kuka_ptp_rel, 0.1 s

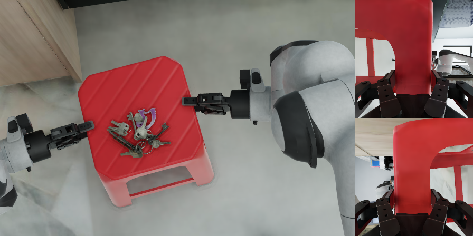R joints 3 77 -6 -97 102 96 -128, 505 -47 -22, 19 97 -18, -3 -18 -98, 57. L joints 23 79 2 -93 -78 96 38, 482 219 -26, 21 -96 -17, 3 -16 99, 56. Camera 209 31 1171, 22 -3 -98, -16 -99 0

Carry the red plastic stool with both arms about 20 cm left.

R: GRIP(16.6)
L: GRIP(15.4)
